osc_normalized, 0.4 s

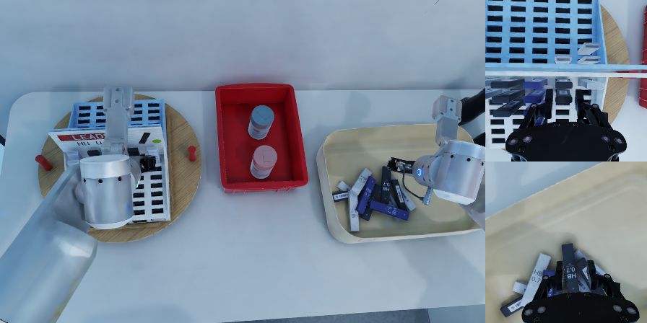R 580 -224 88, 36 -15 -92, -32 -95 3, 30. L 579 329 143, 50 3 -86, 6 -100 0, 27. Camera 300 203 868, 35 -10 -93, -3 -99 10

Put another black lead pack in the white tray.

[0.030, -0.001, -0.051, -0.020, 0.009, 0.041, 0.18, 0.000, 0.000, 0.000, 0.000, 0.000, 0.000, 0.22]
